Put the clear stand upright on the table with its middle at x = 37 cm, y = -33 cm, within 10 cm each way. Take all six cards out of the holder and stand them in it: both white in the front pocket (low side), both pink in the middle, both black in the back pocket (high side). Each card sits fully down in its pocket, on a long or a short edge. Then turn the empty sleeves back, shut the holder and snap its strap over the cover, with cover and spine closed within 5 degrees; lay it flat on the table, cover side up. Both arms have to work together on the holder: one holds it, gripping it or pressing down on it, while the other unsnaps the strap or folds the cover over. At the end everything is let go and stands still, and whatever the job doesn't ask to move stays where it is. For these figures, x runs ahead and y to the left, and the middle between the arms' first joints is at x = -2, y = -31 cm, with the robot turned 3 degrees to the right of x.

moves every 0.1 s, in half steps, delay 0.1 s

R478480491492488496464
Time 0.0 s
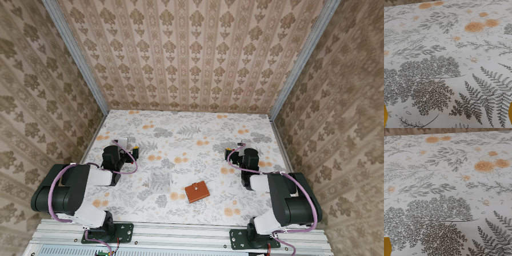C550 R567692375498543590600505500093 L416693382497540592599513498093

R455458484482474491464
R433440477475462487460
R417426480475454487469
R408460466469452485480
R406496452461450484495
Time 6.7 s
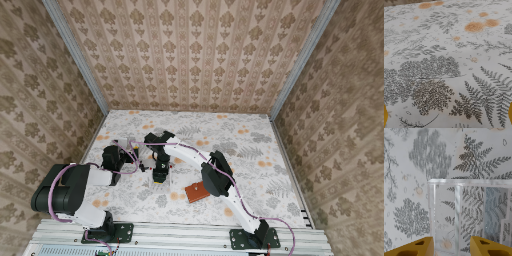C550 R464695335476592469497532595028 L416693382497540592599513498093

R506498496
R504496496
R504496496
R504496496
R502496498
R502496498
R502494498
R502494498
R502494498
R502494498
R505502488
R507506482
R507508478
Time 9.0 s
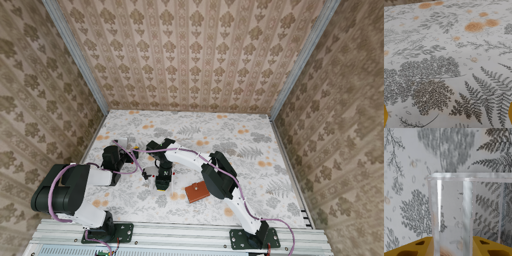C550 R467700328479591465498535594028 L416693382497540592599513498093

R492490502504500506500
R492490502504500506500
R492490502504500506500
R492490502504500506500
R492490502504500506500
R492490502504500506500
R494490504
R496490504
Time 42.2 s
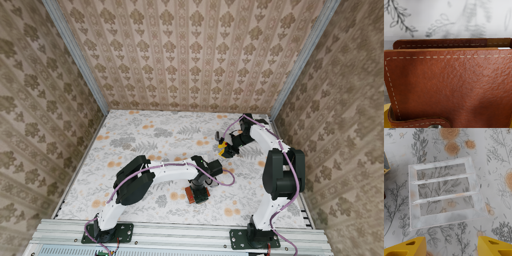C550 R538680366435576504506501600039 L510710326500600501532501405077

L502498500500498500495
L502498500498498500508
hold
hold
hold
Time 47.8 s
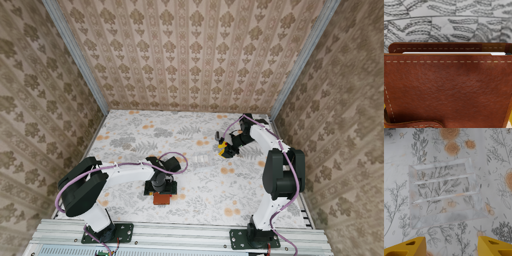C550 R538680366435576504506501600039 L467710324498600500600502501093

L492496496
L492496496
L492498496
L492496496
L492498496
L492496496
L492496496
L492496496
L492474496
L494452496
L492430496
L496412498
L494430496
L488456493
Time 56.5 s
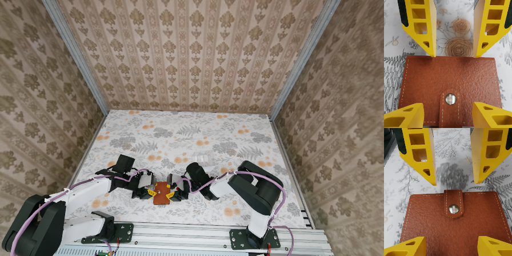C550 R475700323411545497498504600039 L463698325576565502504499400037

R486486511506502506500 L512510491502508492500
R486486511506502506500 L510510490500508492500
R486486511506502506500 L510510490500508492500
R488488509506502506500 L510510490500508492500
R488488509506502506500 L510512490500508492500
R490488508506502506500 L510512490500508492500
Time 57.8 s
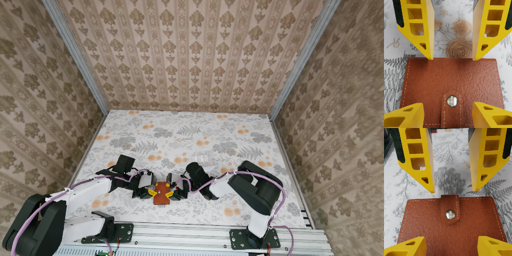C550 R474699324410544498499502600039 L463699325577564502503499400037

R494494506 L508506492502506494500
R494494506 L508506492502506494500
R494494506 L508506492502506494500
R494494506 L508504494502506494500
R494494506 L508504494502506494500
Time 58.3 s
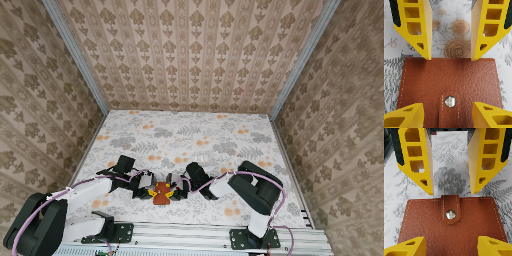C550 R474699324410544498499502600039 L464699325577563502503499400037

R494494506 L506504494502506494500
R494494506 L506504494502506494500
R494494504 L508504494502506494500
R494494504 L506504494502504494500
R496496502 L506504494502504494500
R498498500 L506504494502504494500
L508504496502504494500
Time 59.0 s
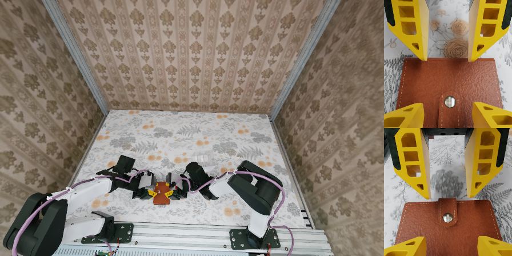C550 R473698325410543499499501600039 L464699325577563501503499400037

L508502496502504494500
L506502496502504496500
L506502496
L506502496
L504502496
L504502496
L504502496
L504502496
L504502496
L504502496
L504502496
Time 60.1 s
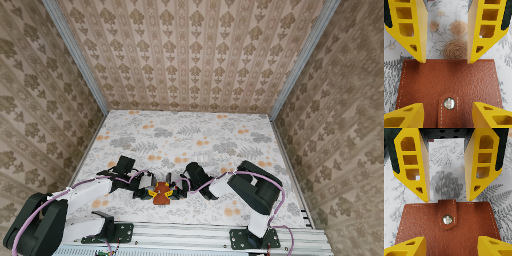C550 R473698325410543499499501600039 L464699324578562501502500400037

L504502498
hold
hold
hold
hold
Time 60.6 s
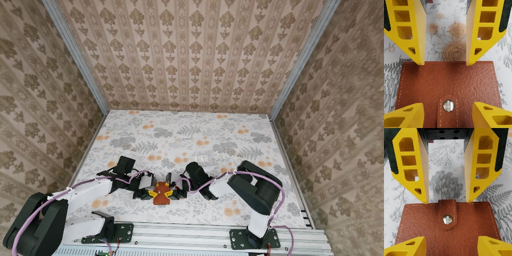C550 R473698325410543499499501600039 L464699324579562501501501400037

hold
hold
hold
hold
R492508498 L502510500
R484514497500498500500 L506518500
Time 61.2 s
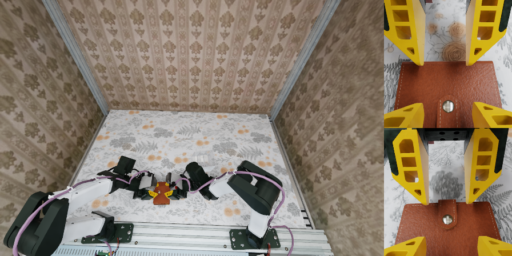C550 R473698325410543499499501600039 L465700324579562501501500400037

R480516495 L506520500
R482510501 L506516504
R482500509504500506500 L504512510
R482496511504500506500 L502510510
R486502509 L502512508
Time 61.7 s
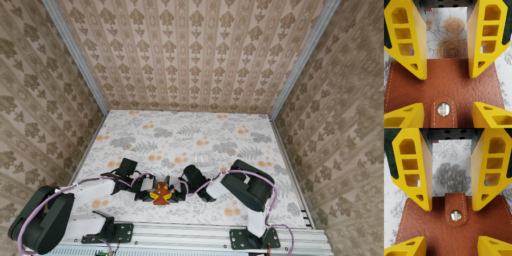C550 R471703323410544497498502600039 L466703323579561499498501400037

R488508507 L502512506
R492510506 L500512506
R494510504 L500508506498494500500
R498510502 L498508506496494502500
R498510502 L496508504496494504500
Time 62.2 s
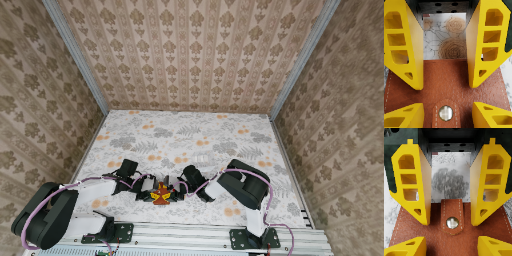C550 R470703324409541498498500600039 L466704324580560500498502400037

R498510502 L496508504496494504500
R500510502 L494508504496494504500
R500510502 L494508504496494504500
R498510502 L494508504496494504500
R498510502 L494508504496494506500
R498510502 L494508504496494506500
R500510502 L494508504496494506500
R500510502 L494508504496494506500
R500510502 L494508504496494506500
R500510502 L494508504496494506500
R502514502 L496506504496494506495
R504518502 L496504502498496506495
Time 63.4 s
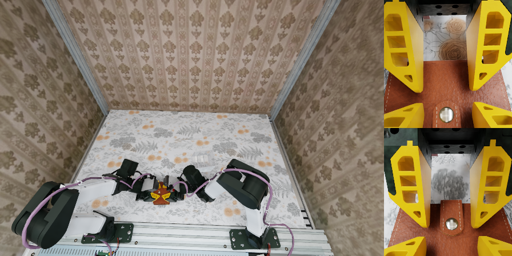C550 R470703324409541498498500600039 L467704324580560500499501400036

R504518502 L496504502498496506495
R506518502 L496504500498498504495
R506518500498502494500 L496504498498498504495
R506518500498502494500 L496504498496498504495
R508518500498502492500 L496504498496498504495
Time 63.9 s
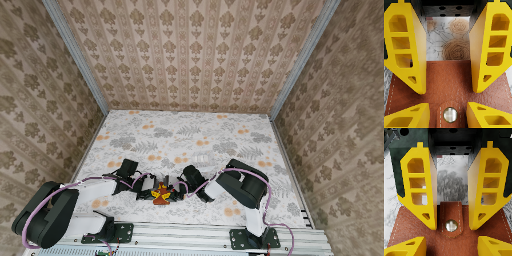C550 R469703324408540498497499600039 L467704325580560501500501400028

R508518500498500492500 L496504498496498504495
R508518500498500492500 L496504496498498504495
R508518500498500492500 L496504496496498504495
R508518500498502492500 L496504498498498504495
R508518500498502492500 L496504498498498504509
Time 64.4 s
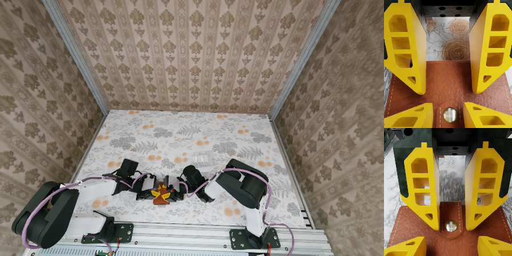C550 R469703324408540498497499600039 L467704324580560500500501400023

R508518500496502492500 L496504498
R508518500496500492500 L496504498
R508518498498500492500 L496504498
R508518500498500492500 L494498498499498488500
R508518500498502492500 L492492498499498472500
R508518500496502492500 L490486496498500458500
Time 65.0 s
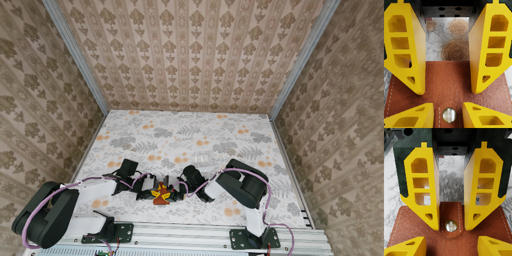C550 R469703324408540498497499600039 L467704324582558501500500400022

R508518500496502492500 L490482496500502450500
R508518500498500492500 L496482496504504462500
R508518500498500492500 L500484496507504476500
R508518500498500492500 L502484498509506488500
R508518500498502492500 L502486498508504490500
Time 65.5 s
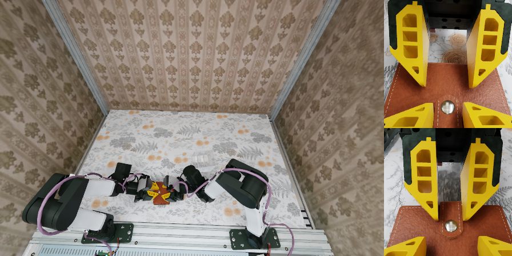C550 R469703324408540498497499600039 L465704324591541501503497400022

R508520500496502492500 L502486500508504492500
R508518500496502492500 L502486500506504492500
R508518498496500494500 L502486500506504492500
R508518498496500492500 L502486500506504492500
R508518500498500492500 L502486500506504492500
R508518500498502492500 L502486500506504492500
R508518500498502492500 L502486500506504492500
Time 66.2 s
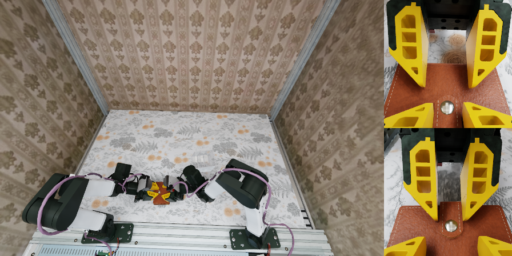C550 R469703324408540498497499600039 L465703324591541501502498400022

R508518500496500492500 L502486500506504492500
R508518498496500492500 L502490500504502494500
R508518498496500492500 L502492500
R508518500498502492500 L500496502
R508518500498502492500 L500496502
